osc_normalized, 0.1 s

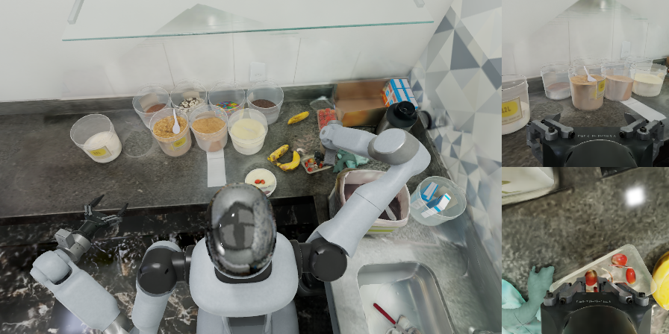R 506 -378 185, 15 -4 -99, 26 97 0, 17. L 301 462 371, 89 -38 -26, -40 -92 -1, 102. Camera -187 -7 1390, 50 -3 -86, -6 -100 0

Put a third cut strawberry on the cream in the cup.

[-0.008, 0.005, 0.048, 0.000, 0.000, 0.000, 0.71, 0.000, 0.000, 0.000, 0.000, 0.000, 0.000, -1.00]
